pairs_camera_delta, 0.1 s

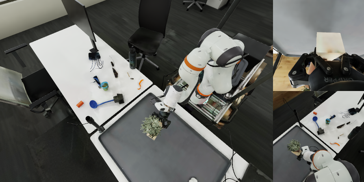R 152 272 893, -33 85 40, 83 47 -30, 69. Camera 1002, 0 -51 -86

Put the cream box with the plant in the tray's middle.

position x=+8 y=+46 z=-19 rotation rx=-1.0 ry=-4.2 rz=-4.1 grip=-40
